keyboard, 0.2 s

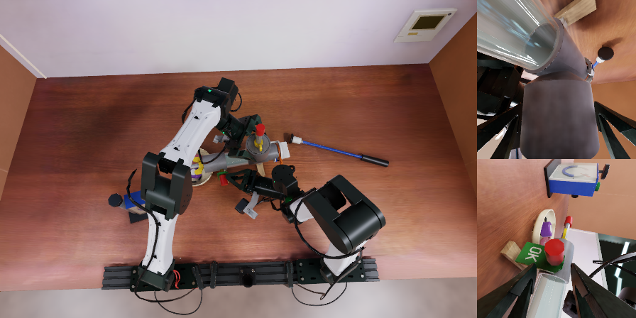R -31 819 243, -92 24 30, -27 -96 -4, 42. L 51 757 324, 71 64 -28, 37 -1 93, 91. Camera 903, -1 94 35, 100 1 0

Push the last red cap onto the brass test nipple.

R> d4 r1 L> a4 r4 w1 x1
